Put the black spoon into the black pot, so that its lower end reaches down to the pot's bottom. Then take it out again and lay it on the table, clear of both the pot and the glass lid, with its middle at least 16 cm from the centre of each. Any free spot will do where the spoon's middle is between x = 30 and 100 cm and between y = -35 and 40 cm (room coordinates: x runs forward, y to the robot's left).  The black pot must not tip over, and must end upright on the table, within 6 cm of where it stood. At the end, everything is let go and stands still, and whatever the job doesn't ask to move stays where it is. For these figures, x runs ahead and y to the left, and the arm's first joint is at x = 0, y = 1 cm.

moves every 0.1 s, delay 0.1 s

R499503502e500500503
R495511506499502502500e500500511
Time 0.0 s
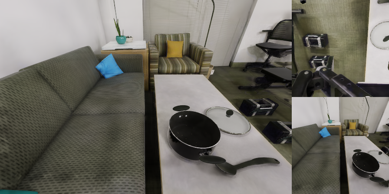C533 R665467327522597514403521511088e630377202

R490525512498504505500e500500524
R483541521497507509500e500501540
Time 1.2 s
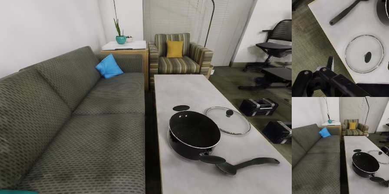C533 R639542337478597494420486559088e637396256

R470596501490531515500e526565554
R463606491488536516500e528574552
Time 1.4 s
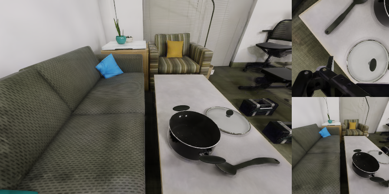C533 R637552336473596492427485566088e640402263

R461613482486538515500e530583549
R462611475485537514500e530587542
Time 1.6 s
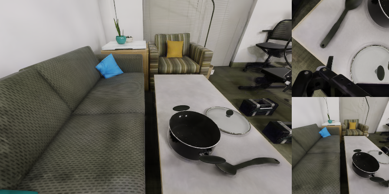C533 R629571331462592491444485582088e644414272

R463601474485536512500e528584533
R466586476486533510500e525576524
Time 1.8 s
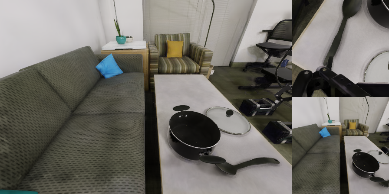C533 R624587324455589490460490591088e647425277

R471569481488529508500e521565515
R477551488491523506500e516551509
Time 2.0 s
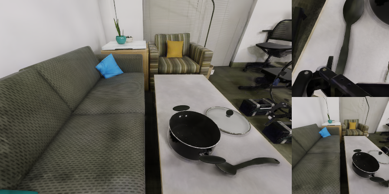C533 R619599318450586490474496596088e650435280

R485532497494517504500e512535505
R492516505497511503500e508520502
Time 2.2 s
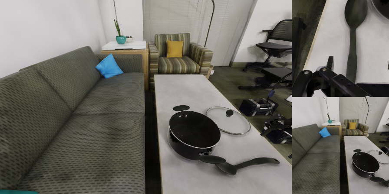C533 R616605315448585490482500598088e652442282

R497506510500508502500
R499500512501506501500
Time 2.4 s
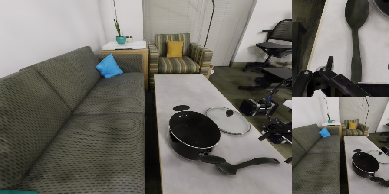C533 R615607314447584490485501599088e652444282

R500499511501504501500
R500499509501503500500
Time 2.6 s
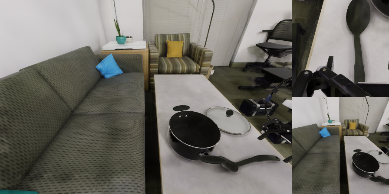C533 R615607315446584491486501599088e653444282

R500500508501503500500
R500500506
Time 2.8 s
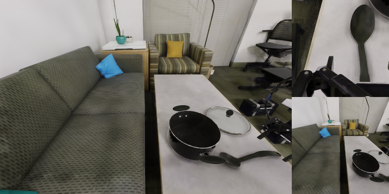C533 R615607316446584492486500599088e653444282

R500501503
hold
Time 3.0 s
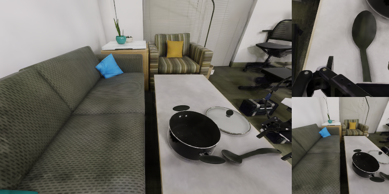C533 R615606317446584493488500599088e653444282

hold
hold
